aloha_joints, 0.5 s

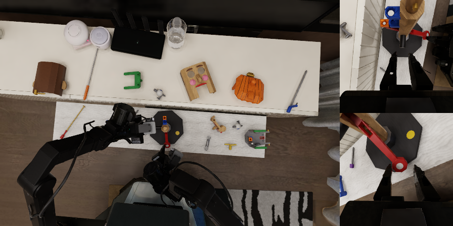R joints 58 142 -49 -57 -54 65, 270 -29 -58, 71 -4 -70, -42 -83 -38, 36. L joints -30 115 -69 -2 -14 53, 359 51 30, 11 -57 -81, -99 -17 -1, 22. Camera 384 -34 870, 5 1 -100, 8 -100 -1
[-0.530, 2.002, -1.206, -0.042, -0.249, 0.925, 0.23, 1.006, 2.471, -0.857, -0.999, -0.936, 1.127, 0.37]

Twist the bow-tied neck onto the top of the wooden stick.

[-0.530, 2.002, -1.206, -0.042, -0.249, 0.925, 0.23, 1.029, 2.346, -0.821, -0.831, -0.873, 0.986, 0.44]
